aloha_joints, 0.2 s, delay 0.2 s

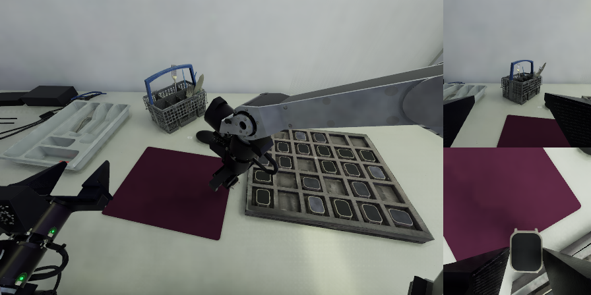R joints 45 110 79 -45 1 -4, 292 -13 81, 15 14 -98, 74 -67 1, 39. L joints 3 0 0 -1 1 -1, 241 296 202, 100 1 -4, 1 -100 2, 88. Camera 32 8 481, 69 1 -73, 1 -100 -1
[0.058, -0.003, 0.001, -0.017, 0.014, -0.018, 1.00, 0.777, 1.920, 1.371, -0.785, 0.018, -0.068, 0.44]

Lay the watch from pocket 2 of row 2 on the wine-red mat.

[0.058, -0.003, 0.001, -0.017, 0.014, -0.018, 1.00, 0.919, 2.228, 1.771, -0.901, -0.071, -0.480, 0.32]
